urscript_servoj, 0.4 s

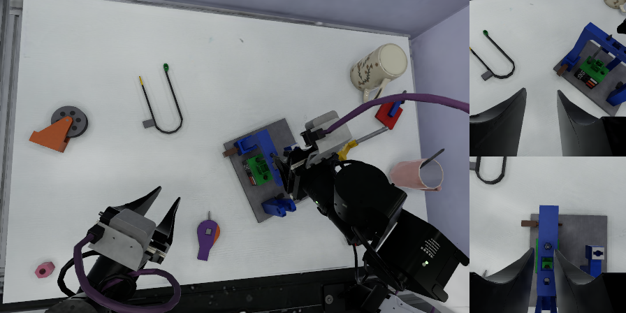R joints 44 97 90 -34 15 14, 353 -9 222, 70 33 -63, 41 -91 -1, 20. L joints -7 45 40 -8 22 -6, 285 204 249, 85 -48 -20, -45 -87 19, 32. Camera 297 199 700, 12 -23 -97, -2 -97 23
servoj([0.7753, 1.6853, 1.5708, -0.5949, 0.2613, 0.2368]) # right
rq_move(193) # right
servoj([-0.1270, 0.7781, 0.6972, -0.1449, 0.3793, -0.1110]) # left
rq_move(155) # left

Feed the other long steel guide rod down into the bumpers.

servoj([0.7672, 1.7576, 1.6967, -0.8561, 0.2188, 0.2787]) # right
rq_move(190) # right
rq_move(154) # left
